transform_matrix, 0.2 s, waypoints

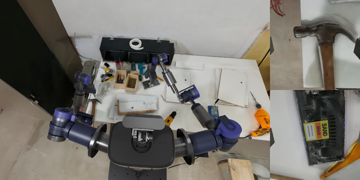R 606 -66 99, 5 5 -100, 95 29 6, 90. L 411 465 110, 1 0 -100, -4 -100 0, 90. Camera -189 19 1314, 49 3 -87, 7 -100 0
right matrix: -0.296 0.954 0.054 0.606 0.955 0.293 0.045 -0.066 0.028 0.065 -0.998 0.099; gripper: 0.090
left matrix: 0.999 -0.039 0.010 0.411 -0.039 -0.999 -0.004 0.465 0.010 0.003 -1.000 0.110; gripper: 0.090

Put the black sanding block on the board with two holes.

right matrix: -0.404 0.915 0.003 0.626 0.915 0.404 -0.002 -0.086 -0.003 0.002 -1.000 0.064
left matrix: 0.999 -0.039 0.011 0.411 -0.039 -0.999 -0.004 0.465 0.011 0.004 -1.000 0.110
